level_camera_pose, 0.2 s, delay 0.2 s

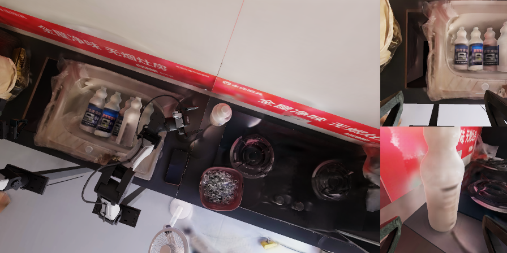R 28 997 135, 97 14 20, 20 -2 -98, 98. L -638 828 115, 13 89 43, 95 1 -30, 98. Camera 1123, 0 99 10, 100 0 0
R507749284597514520520498402098 L340707279513589543595501470098

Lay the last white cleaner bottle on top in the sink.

R522754288597513520520499402098
